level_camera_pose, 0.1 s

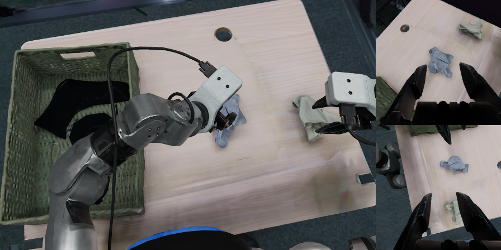R 233 521 201, -56 83 3, 6 1 100, 40. L 65 575 248, 49 73 48, 69 1 -72, 55. Camera 734, 0 94 34, 100 0 0
R558630300444583503506501600040 L516644312549573548569501428055

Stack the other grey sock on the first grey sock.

R558630300444583502506501600040 L516641311549572550572499431056
